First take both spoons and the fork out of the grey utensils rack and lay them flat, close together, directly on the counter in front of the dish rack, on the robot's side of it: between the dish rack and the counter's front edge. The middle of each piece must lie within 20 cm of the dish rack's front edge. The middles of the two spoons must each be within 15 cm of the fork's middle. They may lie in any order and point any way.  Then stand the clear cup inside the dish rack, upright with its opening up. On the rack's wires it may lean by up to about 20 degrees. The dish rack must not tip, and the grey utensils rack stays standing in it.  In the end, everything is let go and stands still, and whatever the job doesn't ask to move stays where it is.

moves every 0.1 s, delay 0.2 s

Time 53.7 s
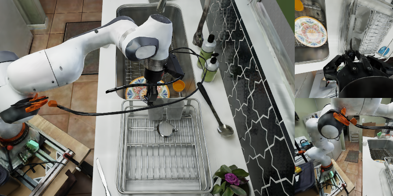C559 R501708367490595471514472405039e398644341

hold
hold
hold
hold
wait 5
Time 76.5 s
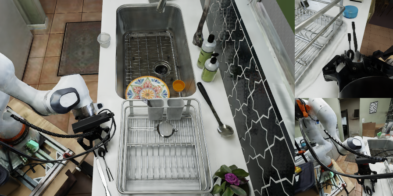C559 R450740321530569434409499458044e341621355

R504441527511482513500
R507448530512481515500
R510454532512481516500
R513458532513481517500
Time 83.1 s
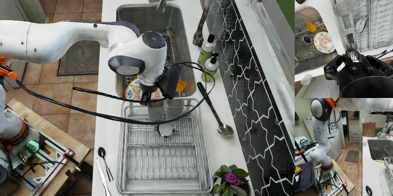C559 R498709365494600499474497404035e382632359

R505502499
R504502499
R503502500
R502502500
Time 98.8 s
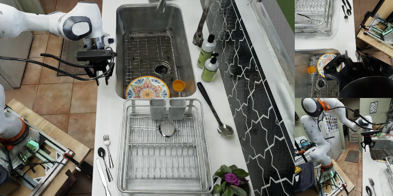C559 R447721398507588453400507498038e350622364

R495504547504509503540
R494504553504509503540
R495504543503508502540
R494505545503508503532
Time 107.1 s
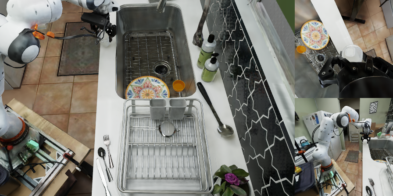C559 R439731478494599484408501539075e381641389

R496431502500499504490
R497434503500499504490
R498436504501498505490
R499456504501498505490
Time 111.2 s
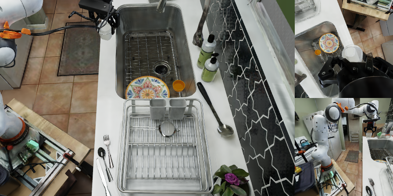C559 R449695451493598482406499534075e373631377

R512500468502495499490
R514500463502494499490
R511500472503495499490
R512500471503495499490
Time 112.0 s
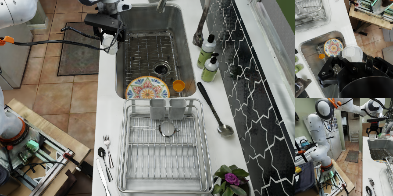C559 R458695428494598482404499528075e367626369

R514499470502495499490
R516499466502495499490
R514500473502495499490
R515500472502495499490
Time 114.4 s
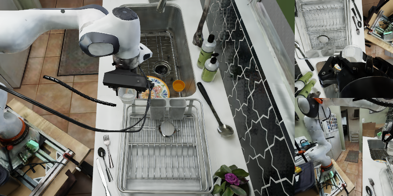C559 R480694362496599484401498511075e364624357

R531500467498494499490
R533499462498494499490
R530499470498495499490
R531502468498495499490
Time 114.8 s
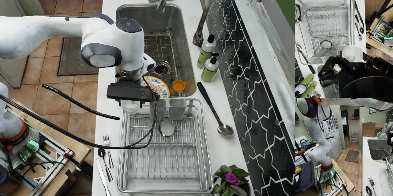C559 R483694351497599484400498508075e366624355

R532505467498494499490
R534507462498494499490
R535513459498495499490
R535517459498495499490
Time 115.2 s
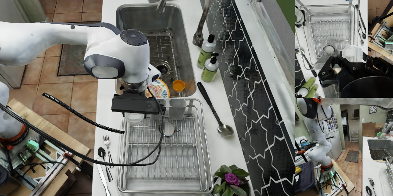C559 R487695340497599484400498506075e370625353

R535520461498495499490
R533526465498496499490
R532530468498496499490
R531533469499496499490
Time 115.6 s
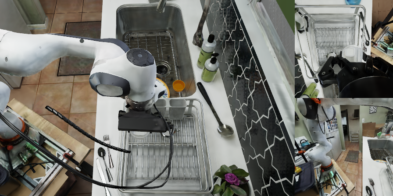C559 R492700327498599484400499503075e375627351

R527525478499497499490
R526527480499497499490
R526529482499497499490
R526531483499497499490
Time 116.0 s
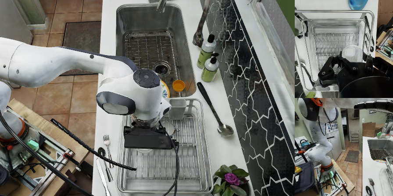C559 R496708317498599483400498503075e380630349

R524528486
R521527492
R519524497500497499490
R517521500500497499490
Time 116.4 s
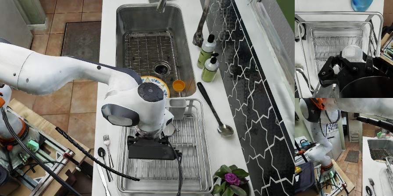C559 R499716312498598483400498503075e384632347

R515519502500497499490
R514518502
R513516502e509507494
R512516502e509506494
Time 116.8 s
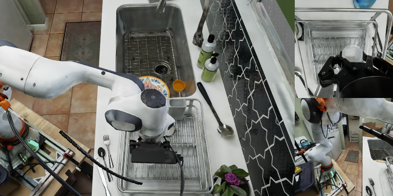C559 R500722311498598482400498502075e386634347

R512515502
R512515502
R512513503
R512510504499497499490
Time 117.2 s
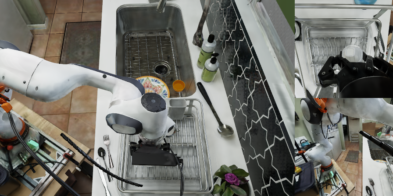C559 R500725310498599483400498502075e387634346

R512507504499497499490
R512506504
R512505503
R512505503
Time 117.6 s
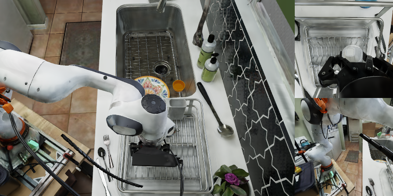C559 R500726310498599483400498502075e388635346

R510505502
R508503501
R506501499
R504499499
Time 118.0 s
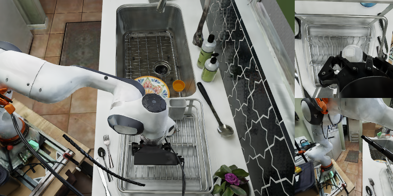C559 R502728311499599483400499500075e388635345

R502498499
hold
hold
hold
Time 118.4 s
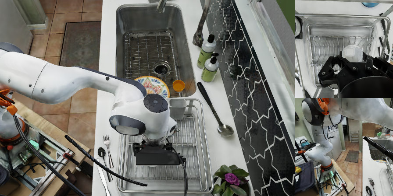C559 R503728311500598483400499500075e389636345

hold
hold
R498500501
R498500501
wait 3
R498500501500501500514
R499500500500501500514
R499500500500501500514
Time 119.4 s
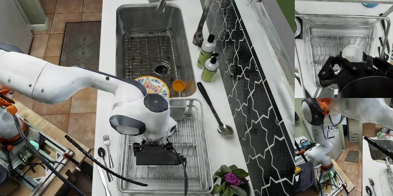C559 R504728311499598483400499500075e389636345

R499500500500501500508
hold
hold
hold
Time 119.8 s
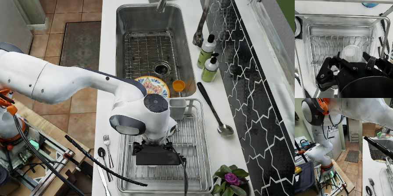C559 R503728311499598483400499500089e389636345

hold
hold
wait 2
R499483500
R499466500
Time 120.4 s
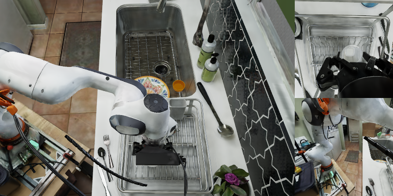C559 R503728311499598483400499500089e389636345

R499450501
R498440502
R493437505
R489437508
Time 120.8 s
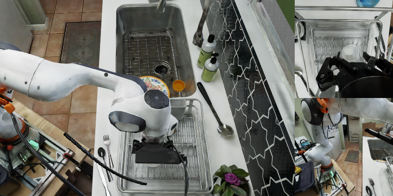C559 R503720311499598482400499502089e388635345

R484438511
R481439513501497500500
R486457511501496500500
R492475508501496500500
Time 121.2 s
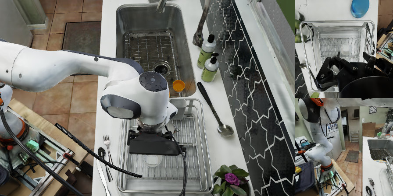C559 R500701312499598482400499503089e383632346

R497492505501496500500
R500500503501496501500
R501502502501496501500
R501502502501496501500
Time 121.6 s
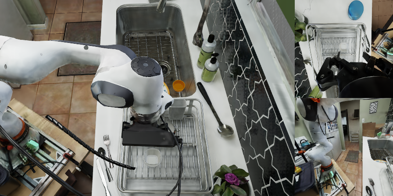C559 R497692314499598481400500503089e379630347

R502502502501497500500
R502502502
R502501501
hold
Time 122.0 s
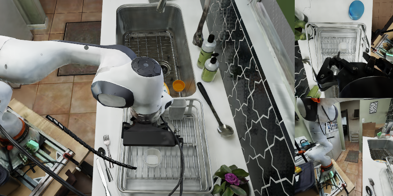C559 R496692314499598481400499501089e380630347

hold
hold
hold
hold
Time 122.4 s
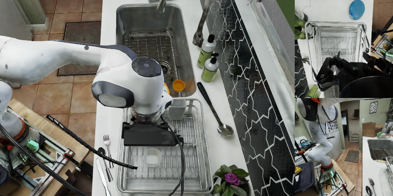C559 R497693314499598482400499500089e380630347

hold
hold
hold
hold
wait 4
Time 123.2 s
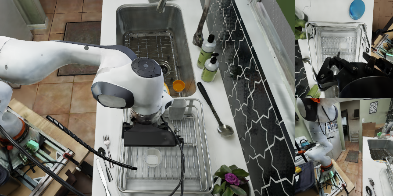C559 R497693314499598482400499500089e380630347

hold
hold
hold
hold
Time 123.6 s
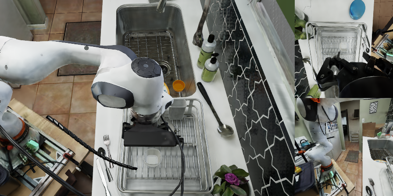C559 R497692314500598482400500500089e380630347

done
